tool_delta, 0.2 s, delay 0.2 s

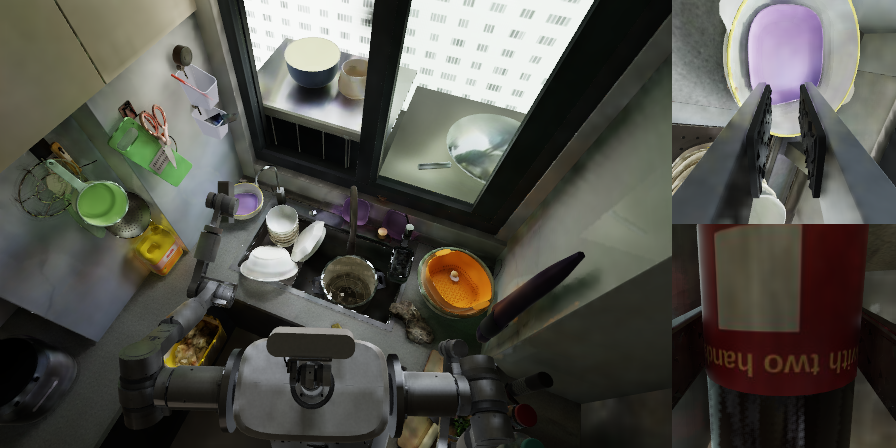R 641 1361 96, 72 28 -63, 66 0 75, 67. L -417 1266 907, -1 83 55, -1 -55 83, 14. Camera 1638, 2 84 54, 100 -2 0

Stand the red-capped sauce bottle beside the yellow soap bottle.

R464487435486498497488 L500500500500500500498
